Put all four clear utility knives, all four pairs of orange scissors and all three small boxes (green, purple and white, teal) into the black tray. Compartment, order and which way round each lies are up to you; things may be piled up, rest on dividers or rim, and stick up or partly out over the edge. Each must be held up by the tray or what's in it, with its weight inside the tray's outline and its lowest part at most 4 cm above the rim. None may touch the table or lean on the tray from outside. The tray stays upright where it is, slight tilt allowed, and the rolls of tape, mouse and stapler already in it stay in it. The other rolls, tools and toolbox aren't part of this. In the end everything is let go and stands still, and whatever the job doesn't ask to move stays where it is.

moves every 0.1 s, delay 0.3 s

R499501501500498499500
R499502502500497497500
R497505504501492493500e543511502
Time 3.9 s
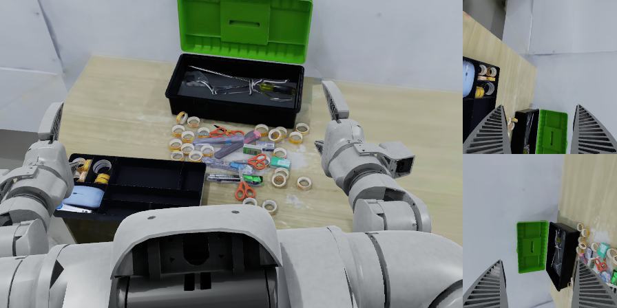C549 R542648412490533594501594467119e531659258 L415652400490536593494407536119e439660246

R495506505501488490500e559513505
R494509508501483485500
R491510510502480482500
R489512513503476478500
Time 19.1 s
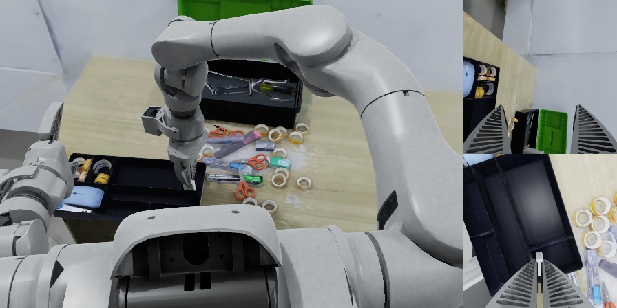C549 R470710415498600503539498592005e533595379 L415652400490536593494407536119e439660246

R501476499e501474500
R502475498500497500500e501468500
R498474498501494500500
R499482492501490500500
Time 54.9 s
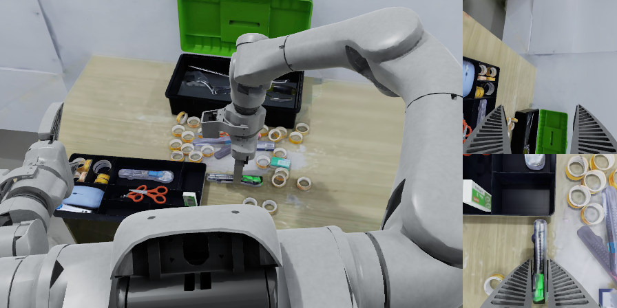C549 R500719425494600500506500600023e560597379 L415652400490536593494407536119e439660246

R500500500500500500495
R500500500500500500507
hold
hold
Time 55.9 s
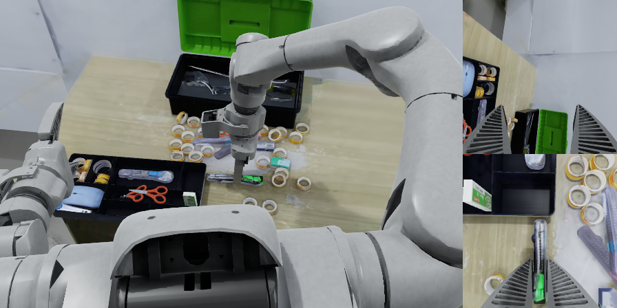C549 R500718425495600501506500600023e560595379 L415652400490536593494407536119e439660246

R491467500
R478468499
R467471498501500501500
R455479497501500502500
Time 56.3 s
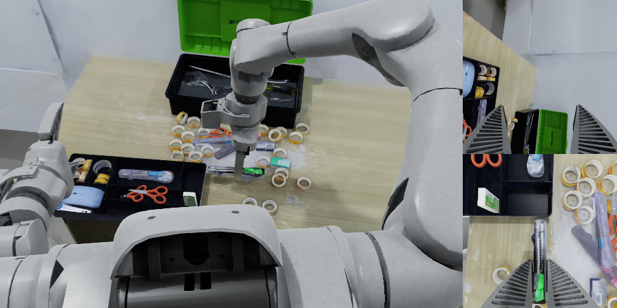C549 R500708425495600500506500600023e560590379 L415652400490536593494407536119e439660246

R450486497501501502500
R443494495
R440500493501501501500
R438502491500500502500
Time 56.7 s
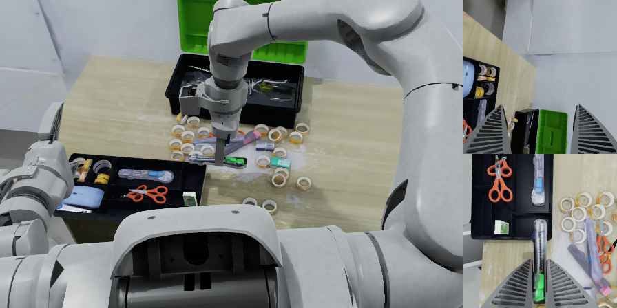C549 R484699424492600502507499600023e550588380 L415652400490536593494407536119e439660246

R440502491500500502500
R444503492
R449505491500500502500
R461507492
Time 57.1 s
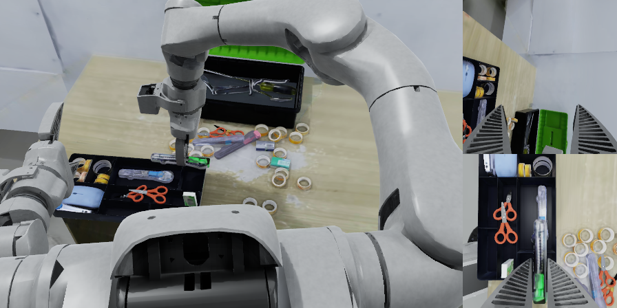C549 R461699423490599503509498600023e532592378 L415652400490536593494407536119e439660246

R470507493
R483506496
R491505497
R498503499
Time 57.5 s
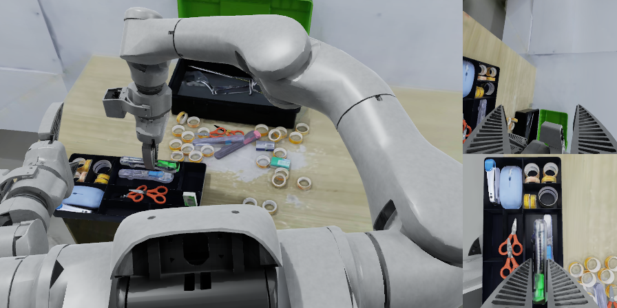C549 R446700421489599503510498599023e518598373 L415652400490536593494407536119e439660246

R498501499
R498501499
hold
hold
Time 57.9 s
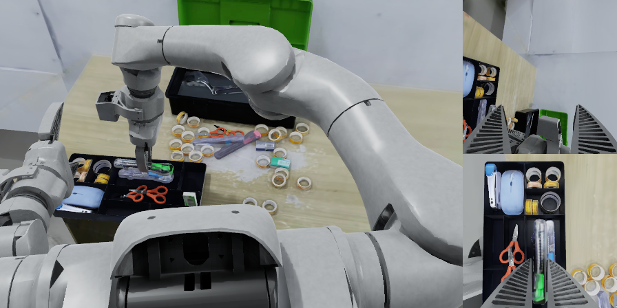C549 R444702421489599503509498600023e514600371 L415652400490536593494407536119e439660246

hold
hold
hold
R500505500
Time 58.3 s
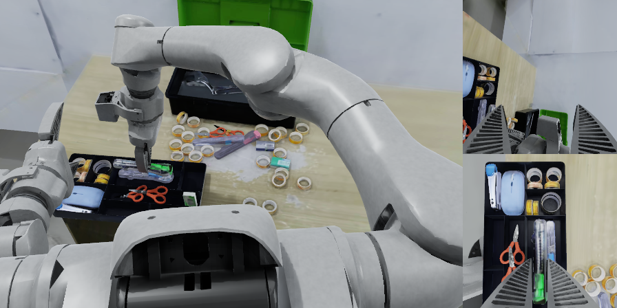C549 R444702420489599503509498600023e514601371 L415652400490536593494407536119e439660246

R500511500
R500519499
R500524500
R500522500
R499517499
R499509498500500500514
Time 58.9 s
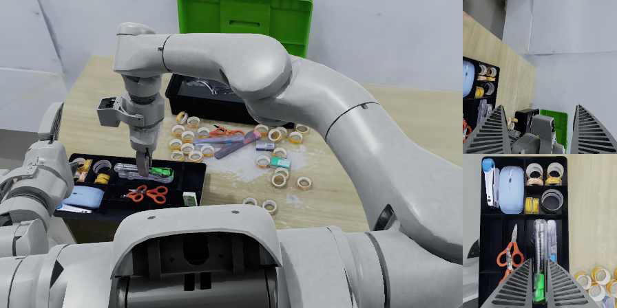C549 R444708421489599503509498600023e513604370 L415652400490536593494407536119e439660246

R499504498500500500508
hold
hold
hold
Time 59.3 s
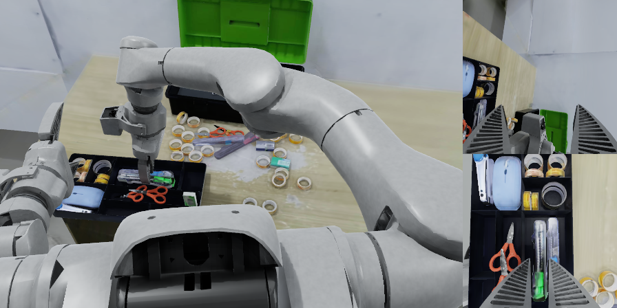C549 R444712421489599503509498600031e512607369 L415652400490536593494407536119e439660246

hold
hold
hold
hold
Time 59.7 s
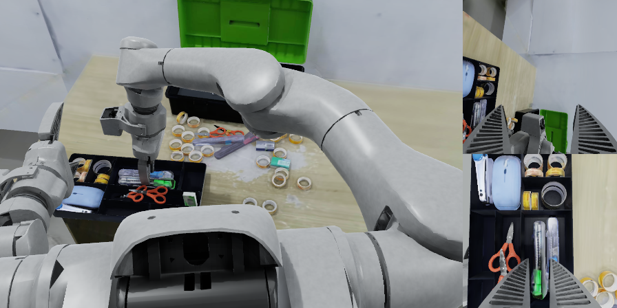C549 R444713421489599503509498600031e512607369 L415652400490536593494407536119e439660246

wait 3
R501494500
R501489500
R506481505
R509476507
R520475516502499500500
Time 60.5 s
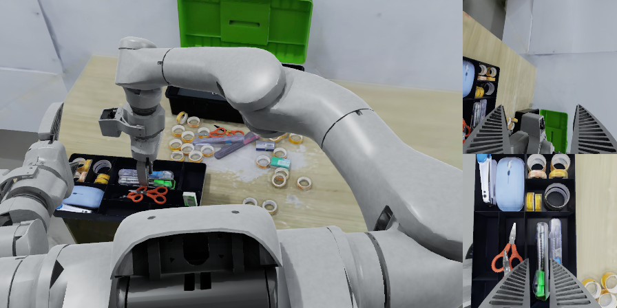C549 R443711419489599503508498600031e514605370 L415652400490536593494407536119e439660246

R529477522
R539484531502498499500
R544492535502497499500
R549496539502497499500e533497510
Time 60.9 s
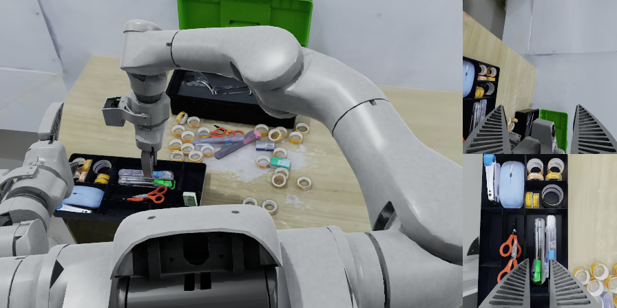C549 R450703423489599503507497600031e520600374 L415652400490536593494407536119e439660246

R553497540502497499500e533500508
R553500538501497499500
R553501537501497499500
R548501536502498499500
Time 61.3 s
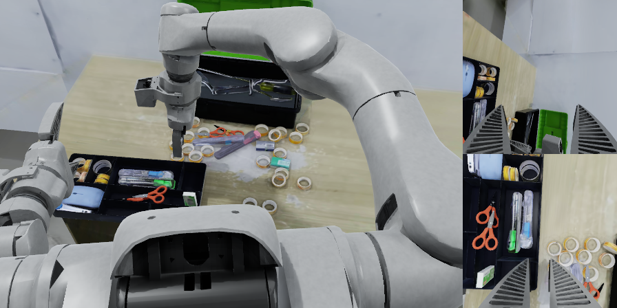C549 R468701437490599506502494600031e532596378 L415652400490536593494407536119e439660246

R545503532502498499500
R534506524
R527508518500498499500
R515508509
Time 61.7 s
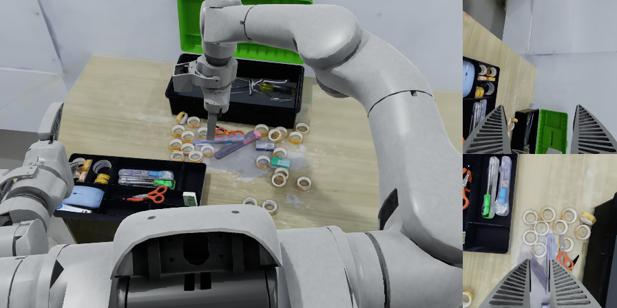C549 R487702451492599507498492600031e540598379 L415652400490536593494407536119e439660246

R506507503
R502504500
R503501500
R503500500
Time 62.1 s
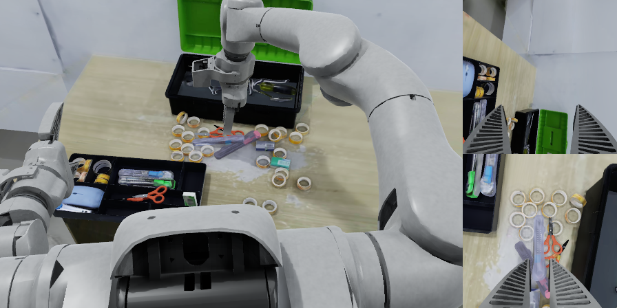C549 R493704456492599507497492600031e541601379 L415652400490536593494407536119e439660246

R503500501
R503500501
R502500501
hold
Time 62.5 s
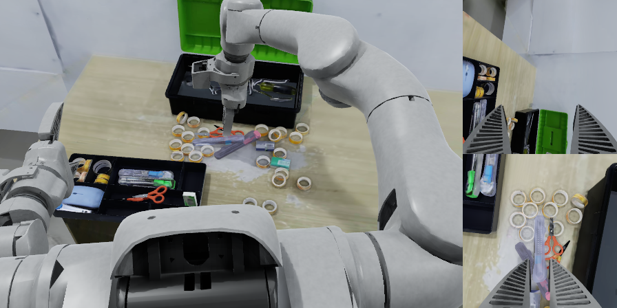C549 R493705455492599507497492600031e541602379 L415652400490536593494407536119e439660246

hold
R500504500500500500507
R499508499500500500507
R498514500500500500505
R497517501
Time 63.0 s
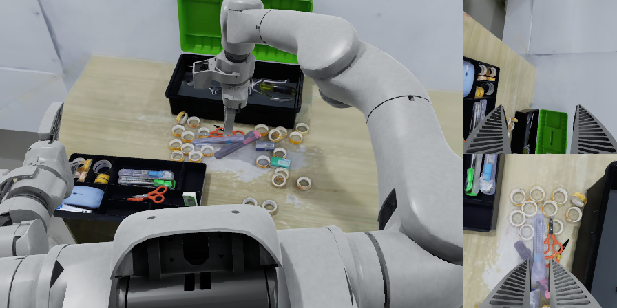C549 R493705456492599507497492600033e540603379 L415652400490536593494407536119e439660246

R497518500
R498517499
R499513499
R499510499
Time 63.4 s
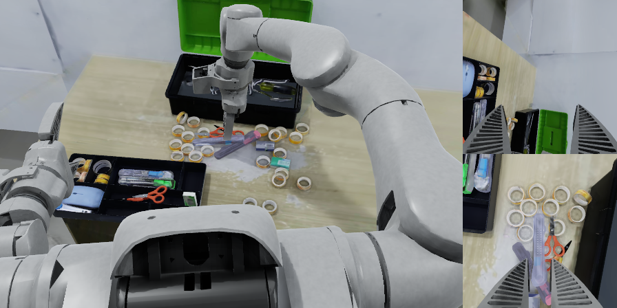C549 R493710456492599508497492600036e538607378 L415652400490536593494407536119e439660246

R499507500
R499506499
R499504499
R500503500
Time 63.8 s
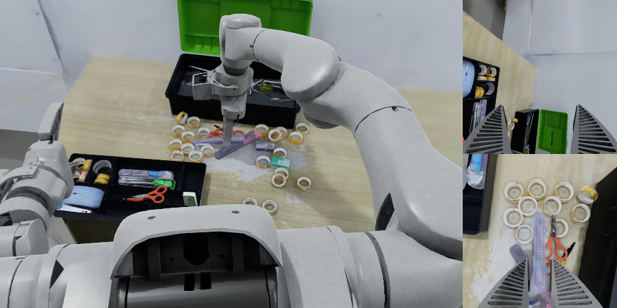C549 R492714456492599507497492600036e536611376 L415652400490536593494407536119e439660246

R500501500500500500495
R500501500500500500495
R500500500500500500494
R500500500500500500494
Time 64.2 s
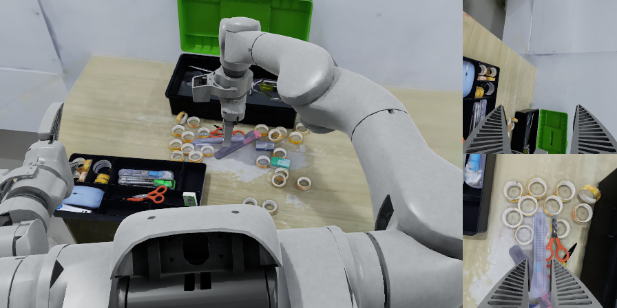C549 R492716456492599507497492600036e535613376 L415652400490536593494407536119e439660246

R500500500500500500495
R500500500500500500494
R500499500500500500494
R500499500500500500494
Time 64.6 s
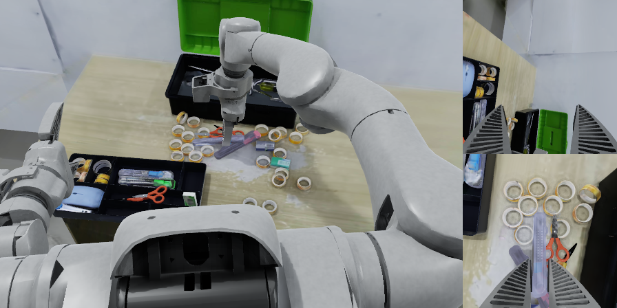C549 R492716456492599507497492600027e534613376 L415652400490536593494407536119e439660246

R500498500500500500495
R500496500500500500495
R501493501500501500507
R502491501
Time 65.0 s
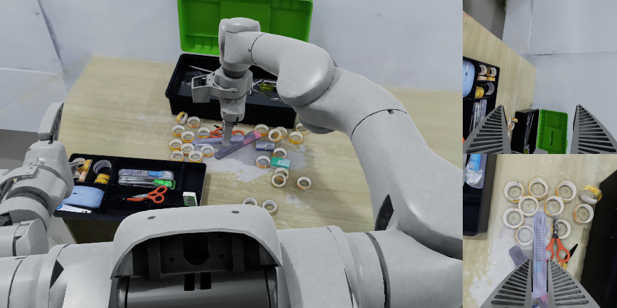C549 R492716455492599507496493600025e535612376 L415652400490536593494407536119e439660246

R501491501e508486505
R501492503
R498492505
R497496502
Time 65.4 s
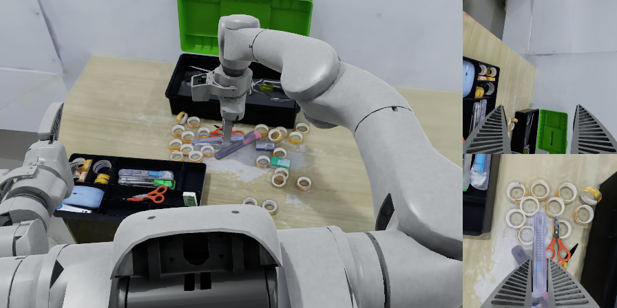C549 R493714454493600506497494600025e536610377 L415652400490536593494407536119e439660246

R499498501
hold
R500499502
R499499502
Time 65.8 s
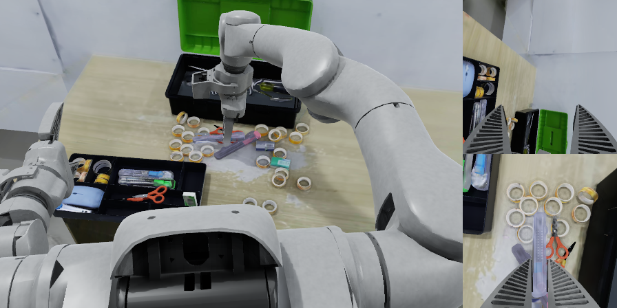C549 R492712455492599507496493600025e537608377 L415652400490536593494407536119e439660246

hold
hold
hold
hold
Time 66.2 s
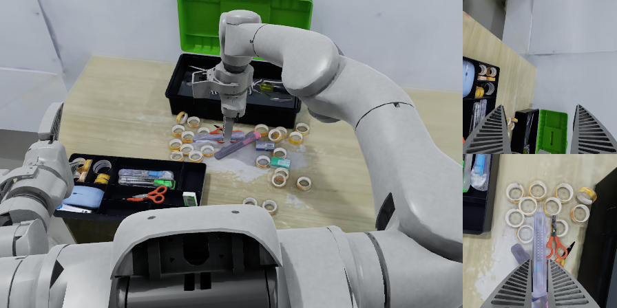C549 R493712456492599507497493600025e537607378 L415652400490536593494407536119e439660246

R500495499
R501491499
R503482501
R503476501
R501473499
R498473497
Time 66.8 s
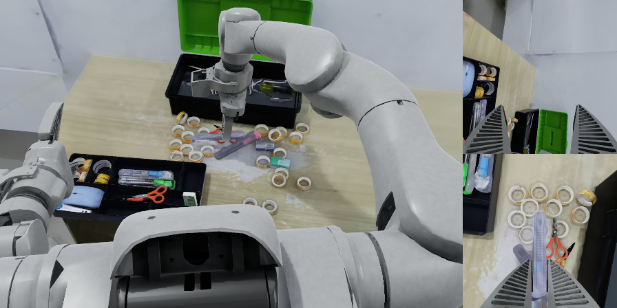C549 R492709455492599507496493600025e539604378 L415652400490536593494407536119e439660246

R486479490
R477486484500502501500
R466493476499503501500
R461496472499503501500
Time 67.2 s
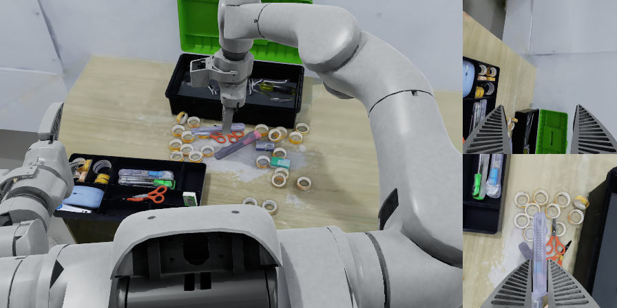C549 R491700453492599507497493600025e541596380 L415652400490536593494407536119e439660246

R454499466499503501500
R452499464499503501500
R452500463498503501500
R453501463498503501500
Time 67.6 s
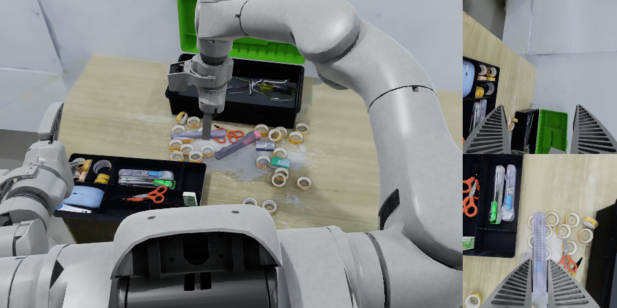C549 R475699442490599506502494600025e537593379 L415652400490536593494407536119e439660246

R457503466498503500500
R461505469498502500500
R469507476499502500500
R477508482
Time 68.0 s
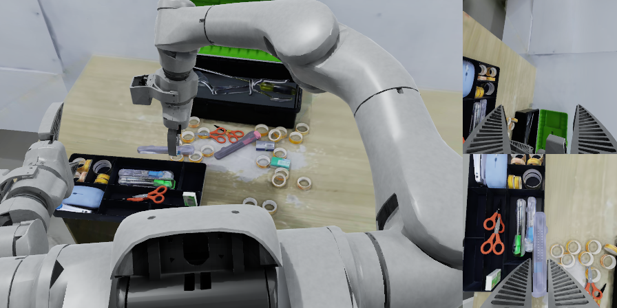C549 R457698428489599504507497600025e527594377 L415652400490536593494407536119e439660246

R489507490
R495505495e498508499
R499502498
R501502498
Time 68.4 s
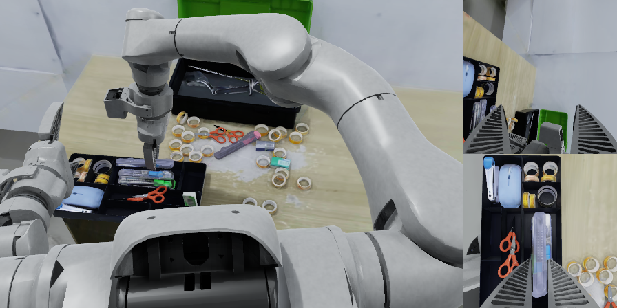C549 R448701421489599504508497600025e519597374 L415652400490536593494407536119e439660246

hold
hold
hold
hold
